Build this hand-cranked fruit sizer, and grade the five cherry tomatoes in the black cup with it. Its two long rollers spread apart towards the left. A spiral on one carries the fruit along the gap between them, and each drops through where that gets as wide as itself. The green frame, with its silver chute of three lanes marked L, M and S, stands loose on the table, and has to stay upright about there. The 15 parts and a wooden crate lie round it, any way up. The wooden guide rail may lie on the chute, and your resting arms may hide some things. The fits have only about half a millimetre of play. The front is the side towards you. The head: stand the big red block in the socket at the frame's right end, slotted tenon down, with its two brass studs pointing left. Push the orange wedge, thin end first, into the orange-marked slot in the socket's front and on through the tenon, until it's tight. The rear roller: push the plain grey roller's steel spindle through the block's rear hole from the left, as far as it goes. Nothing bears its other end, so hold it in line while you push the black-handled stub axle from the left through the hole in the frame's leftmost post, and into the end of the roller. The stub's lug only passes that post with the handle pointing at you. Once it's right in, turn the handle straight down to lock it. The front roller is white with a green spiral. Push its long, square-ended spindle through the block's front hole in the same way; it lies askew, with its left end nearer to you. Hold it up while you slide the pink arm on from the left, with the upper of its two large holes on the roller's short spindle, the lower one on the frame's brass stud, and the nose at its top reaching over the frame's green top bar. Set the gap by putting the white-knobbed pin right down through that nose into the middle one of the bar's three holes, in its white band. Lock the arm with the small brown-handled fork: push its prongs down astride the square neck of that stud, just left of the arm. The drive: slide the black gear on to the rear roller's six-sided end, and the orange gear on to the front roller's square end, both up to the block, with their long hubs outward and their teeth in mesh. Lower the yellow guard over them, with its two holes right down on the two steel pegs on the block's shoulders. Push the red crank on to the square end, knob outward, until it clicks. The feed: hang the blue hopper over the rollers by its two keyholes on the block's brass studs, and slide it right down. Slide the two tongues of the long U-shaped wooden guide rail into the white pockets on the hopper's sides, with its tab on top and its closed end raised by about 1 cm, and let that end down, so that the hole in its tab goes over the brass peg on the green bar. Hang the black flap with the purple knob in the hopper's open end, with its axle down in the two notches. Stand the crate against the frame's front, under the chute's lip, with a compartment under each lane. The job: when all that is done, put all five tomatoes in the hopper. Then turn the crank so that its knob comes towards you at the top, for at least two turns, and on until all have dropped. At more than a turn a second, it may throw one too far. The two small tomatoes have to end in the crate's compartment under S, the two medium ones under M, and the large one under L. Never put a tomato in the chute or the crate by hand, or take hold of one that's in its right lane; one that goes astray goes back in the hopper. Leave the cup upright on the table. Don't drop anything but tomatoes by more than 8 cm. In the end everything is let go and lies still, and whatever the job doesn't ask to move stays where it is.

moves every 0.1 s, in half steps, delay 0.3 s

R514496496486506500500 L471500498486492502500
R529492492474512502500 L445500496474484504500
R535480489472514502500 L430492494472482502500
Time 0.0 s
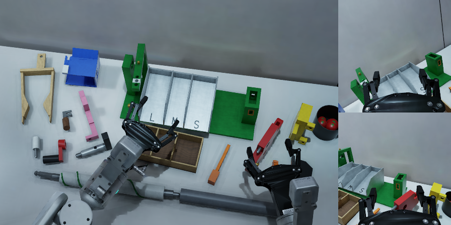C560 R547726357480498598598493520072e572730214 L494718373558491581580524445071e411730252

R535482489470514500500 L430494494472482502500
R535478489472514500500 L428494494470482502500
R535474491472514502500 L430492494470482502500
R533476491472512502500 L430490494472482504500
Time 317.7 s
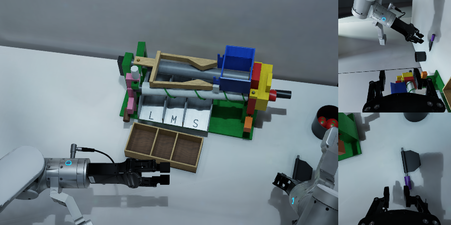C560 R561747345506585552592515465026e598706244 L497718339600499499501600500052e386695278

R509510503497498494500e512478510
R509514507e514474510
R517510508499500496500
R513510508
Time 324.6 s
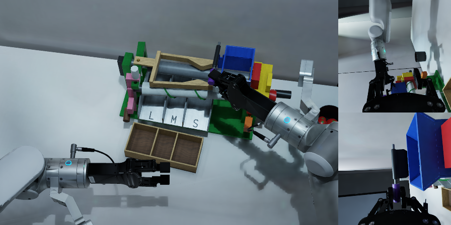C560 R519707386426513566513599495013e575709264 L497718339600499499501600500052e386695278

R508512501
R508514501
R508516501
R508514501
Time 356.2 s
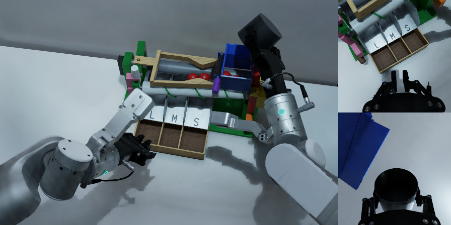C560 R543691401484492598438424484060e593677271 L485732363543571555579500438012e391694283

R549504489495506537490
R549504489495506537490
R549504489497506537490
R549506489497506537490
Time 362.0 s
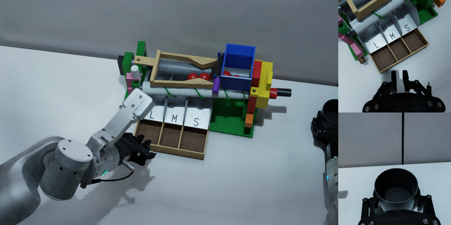C560 R594755391513526596599501486060e583715251 L485732363543571555579500438012e391694283

hold
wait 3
R500502500498500500514
R500502500500500500512
R496494472500500500510
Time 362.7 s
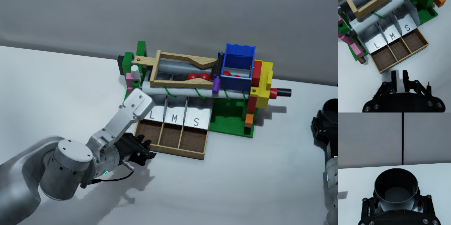C560 R594755391513526596599501486060e582715251 L485732363543571555579500438012e391694283

R490480447
R491476439501500506500
R486474444502500512500
R483472466503502522462
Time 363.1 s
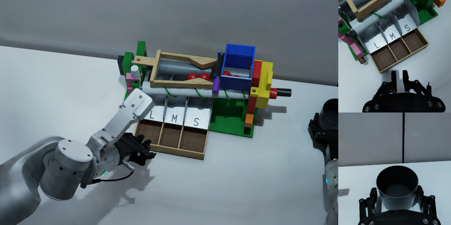C560 R593755388513527595599501486070e584716248 L485732363543571555579500438012e391694283

R484472484502502530462
R484468498503502534473
R480468503503502536492
R479468505503502536500
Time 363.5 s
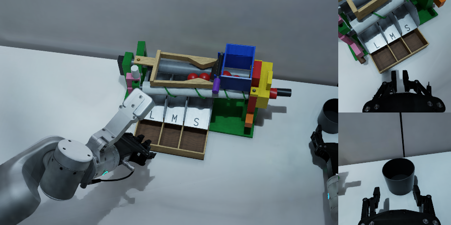C560 R590750379510528595598516485041e588718238 L485732363543571555579500438012e391694283

R479468505503502536500
R481468505502502538500
R481468505502502538500
R483466507503504536500
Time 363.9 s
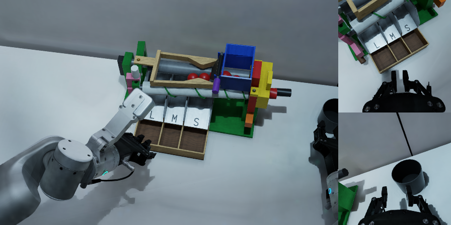C560 R586746379505529596591537484034e587719237 L485732363543571555579500438012e391694283

R481468507503504536500
R481470505503504536500
R482470505501502536500
R479474505501502536500
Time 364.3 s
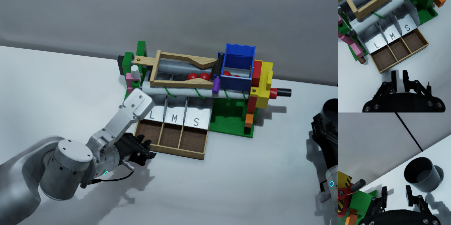C560 R582740380499529596578561483034e584721237 L485732363543571555579500438012e391694283

R479474505503504536500e467516507
R473482506504504538500
R473490506502504538500
R473496506501502536500
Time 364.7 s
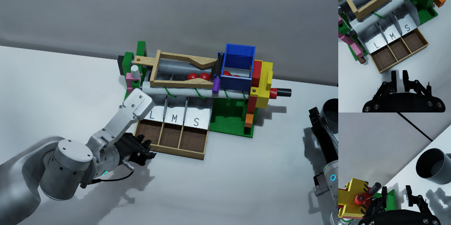C560 R576735381492527596556581482034e578724238 L485732363543571555579500438012e391694283

R473498506501502536500
R473498508502504538500
R471498508501504536500
R473498512501504534500
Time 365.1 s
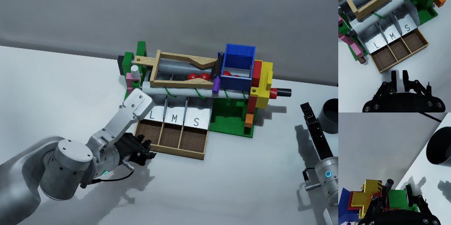C560 R570734382487523596532593482034e571727240 L485732363543571555579500438012e391694283

R478500515500502530500
R488498512501502518500
R496494515501502508500
R499496518
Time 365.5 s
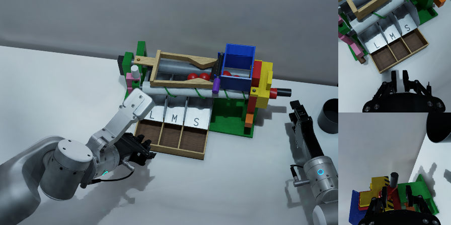C560 R564735384483519597508598482034e565728242 L485732363543571555579500438012e391694283

R499494520
R497494519502502502500
R498494516503502504500
R498496516
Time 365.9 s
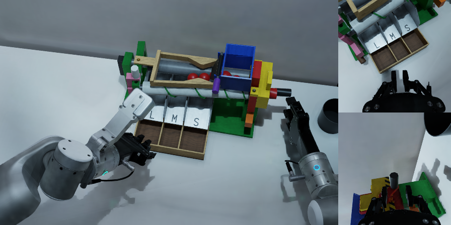C560 R563735387483519597505598482034e563727244 L485732363543571555579500438012e391694283

R498496516501500504500
R498494510
R501494506
R502494502e512498500
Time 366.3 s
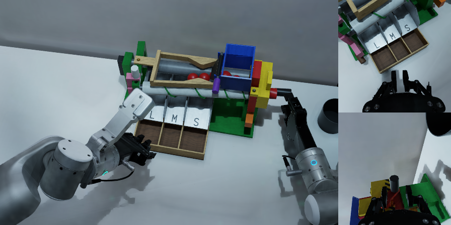C560 R562736390483518597502598482034e562727247 L485732363543571555579500438012e391694283

R502492502e512498500
R504492501
R504492501
R502494502
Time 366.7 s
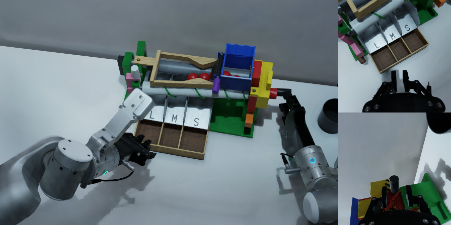C560 R561736390482518597501598482034e563726248 L485732363543571555579500438012e391694283

hold
hold
hold
hold
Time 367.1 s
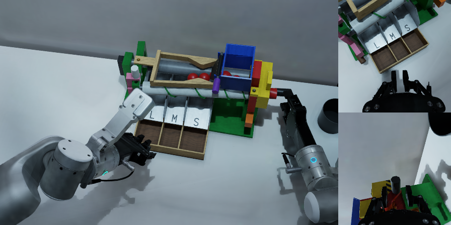C560 R562735391483517597502598483034e563726248 L485732363543571555579500438012e391694283

R498502512
R497504523
R496506525500500498500
R495504521
R494504517
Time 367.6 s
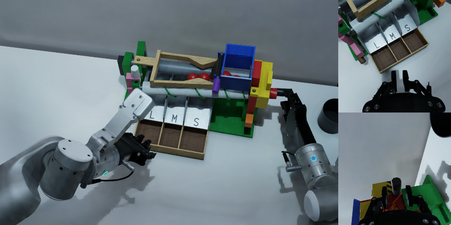C560 R562735393483517597502598483034e563725249 L485732363543571555579500438012e391694283

R494504515
R494504515
R494504515
R496502511
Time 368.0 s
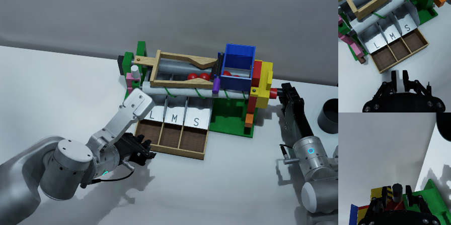C560 R561736396483517597503598483034e563723253 L485732363543571555579500438012e391694283

R497502505500500500495
R496502501500500500495e510498501
R496502501500500502492e510498499
R500502500500500500492
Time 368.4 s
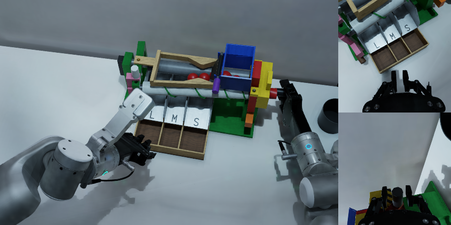C560 R561736398483517597503598483033e563722255 L485732363543571555579500438012e391694283

R500502500500500500492
R498502500500500500492
R498502500500500500492
R500500500500500500492
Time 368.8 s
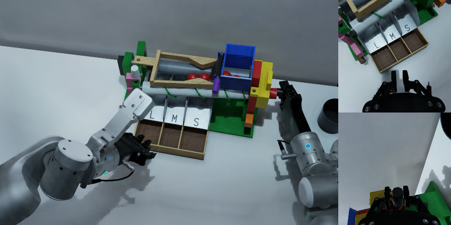C560 R561736398483517597502599483023e564722255 L485732363543571555579500438012e391694283

R500500500500500500493
R500500500500500500495
R502494502500500500495
R503490506500500500506
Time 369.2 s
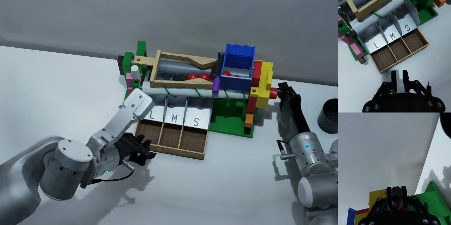C560 R560736398483517597502599483017e564721255 L485732363543571555579500438012e391694283

R501482510
R500476514
R498466512
R498458510
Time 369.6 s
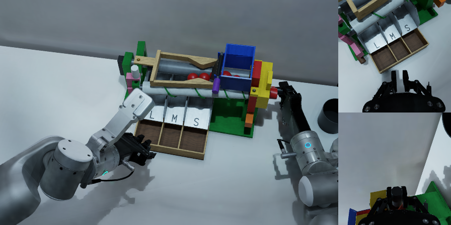C560 R561736399483518597502598483017e564721256 L485732363543571555579500438012e391694283

R496454501
R493454493
R495464481
R496468474
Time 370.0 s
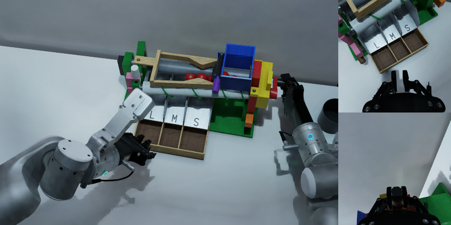C560 R561728401483518597503598482017e564720257 L485732363543571555579500438012e391694283

R495478466
R494486462
R496496462e511518464
R496504462e511516462
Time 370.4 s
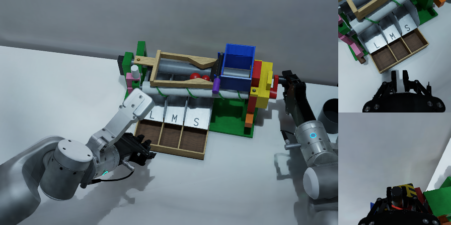C560 R560723396483518597503598482017e565722253 L485732363543571555579500438012e391694283

R497516464
R497524468
R498532476
R499538482
